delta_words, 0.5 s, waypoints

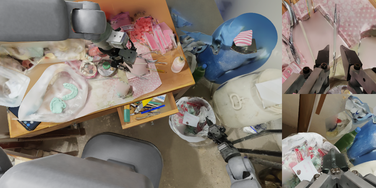R 354 982 78, -18 64 75, 73 -42 54, 0. L -46 722 263, 35 93 -14, -37 0 -93, 18. Camera 769, 0 98 21, 100 0 0

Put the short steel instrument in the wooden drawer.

L right 12 down 38 near 9 tipaway 0 close 1
